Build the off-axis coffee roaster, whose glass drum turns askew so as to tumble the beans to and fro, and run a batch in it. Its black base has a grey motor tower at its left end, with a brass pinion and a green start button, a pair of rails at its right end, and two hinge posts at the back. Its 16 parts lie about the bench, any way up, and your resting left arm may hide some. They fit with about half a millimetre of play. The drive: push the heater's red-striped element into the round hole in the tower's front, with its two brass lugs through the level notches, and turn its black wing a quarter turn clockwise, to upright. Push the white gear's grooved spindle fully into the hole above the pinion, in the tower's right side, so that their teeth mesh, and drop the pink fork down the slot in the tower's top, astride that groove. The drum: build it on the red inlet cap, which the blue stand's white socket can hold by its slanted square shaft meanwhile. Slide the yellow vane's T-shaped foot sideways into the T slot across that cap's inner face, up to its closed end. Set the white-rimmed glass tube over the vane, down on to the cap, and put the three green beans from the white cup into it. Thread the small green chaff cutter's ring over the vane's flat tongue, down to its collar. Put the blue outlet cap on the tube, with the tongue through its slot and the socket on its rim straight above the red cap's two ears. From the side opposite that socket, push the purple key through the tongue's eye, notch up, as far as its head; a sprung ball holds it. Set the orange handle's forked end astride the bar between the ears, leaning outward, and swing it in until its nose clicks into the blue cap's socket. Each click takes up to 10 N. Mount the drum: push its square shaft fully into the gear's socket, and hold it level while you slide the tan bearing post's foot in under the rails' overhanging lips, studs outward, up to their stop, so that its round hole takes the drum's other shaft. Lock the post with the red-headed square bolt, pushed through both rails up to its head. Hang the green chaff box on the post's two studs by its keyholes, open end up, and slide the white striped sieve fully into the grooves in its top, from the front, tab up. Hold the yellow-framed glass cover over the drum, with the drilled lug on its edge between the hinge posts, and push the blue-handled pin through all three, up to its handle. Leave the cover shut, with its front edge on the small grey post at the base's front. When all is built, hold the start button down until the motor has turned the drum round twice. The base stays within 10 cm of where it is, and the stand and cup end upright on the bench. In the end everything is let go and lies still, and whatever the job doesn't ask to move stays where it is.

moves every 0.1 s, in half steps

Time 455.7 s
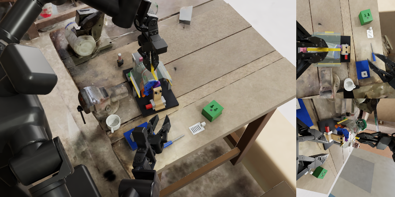C557 R515777407533522592592469474036e466733272 L503762457506599484407500462012e418677477

R490514471497524526500
R488516472493524526500
R489512474490524525500
R489510474490522525500
R490508476492522524500
